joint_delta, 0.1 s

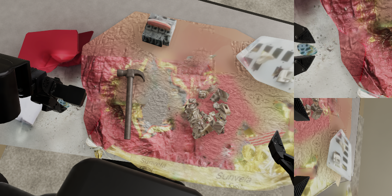R joints 20 -8 -30 -152 10 67 53, 380 -342 186, 80 20 -57, 25 -97 1, 103. L joints -105 93 -137 -147 4 58 -48, 231 338 51, 1 -2 -100, -100 -10 -1, 26. Camera 150 -1 859, 24 10 -97, 37 -93 0

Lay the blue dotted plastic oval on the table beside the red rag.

L500502502500496497499474
